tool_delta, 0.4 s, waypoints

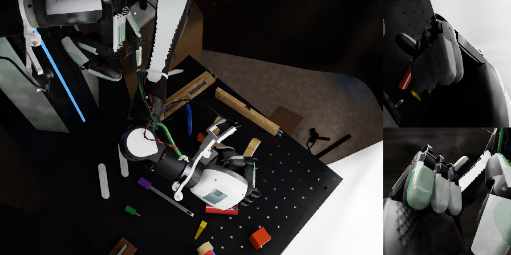R -106 555 355, 50 86 -3, -84 48 -28, 23, tips 39 96 69, 39 48 74, 24 75 5, 40 72 -8, 55 70 -20. L 95 796 277, 34 78 53, 70 17 -70, 24, tips 17 -98 81, 18 -47 82, 14 -73 18, 31 -73 7, 48 -74 -3. Camera 913, 0 91 41, 100 0 0

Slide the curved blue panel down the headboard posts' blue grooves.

R501499502499498503507t500499500i500500500 L506480486471518540498t500500500i500500500
